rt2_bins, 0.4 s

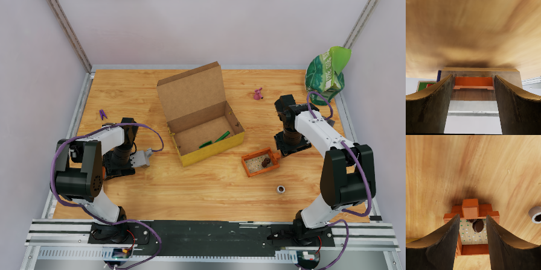R 280 -262 70, 6 -25 -97, -96 -27 1, 37. L 211 386 28, -13 38 -92, -95 -32 1, 53. Camera -162 10 956, 50 2 -87, 1 -100 -1

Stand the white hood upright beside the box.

0 128 128 128 128 128 128 148 127 128 130 128 128 128 220
